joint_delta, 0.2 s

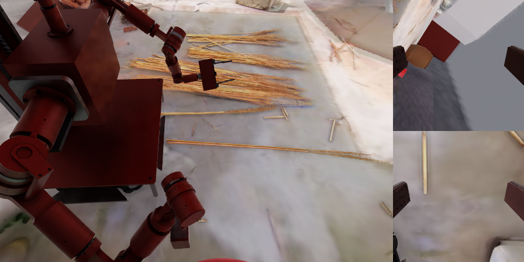R joints 141 -57 -103 -102 51 141 26, 322 -414 218, 3 -2 -100, 1 -100 2, 94. L joints -145 -102 -47 -64 -38 92 21, 590 403 204, 99 4 16, -15 62 77, 94. Camera 352 -623 951, 3 63 -78, 100 -5 0

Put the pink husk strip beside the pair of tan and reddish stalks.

L484489412528482469522500
